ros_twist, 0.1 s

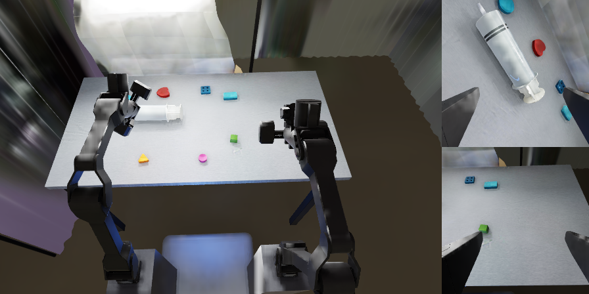R 355 -251 290, 77 0 -63, -1 -100 -1, 86. L 519 244 202, 66 0 -75, 64 -52 56, 86. Camera -112 -34 918, 54 -2 -84, -4 -100 0

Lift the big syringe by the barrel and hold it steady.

right_twist: {linear: {x: 0.000, y: 0.000, z: 0.000}, angular: {x: 0.00, y: 0.00, z: 0.00}}
right_gripper: {position: 0.086}
left_twist: {linear: {x: 0.116, y: -0.013, z: -0.132}, angular: {x: -0.55, y: 0.13, z: 0.65}}
left_gripper: {position: 0.086}
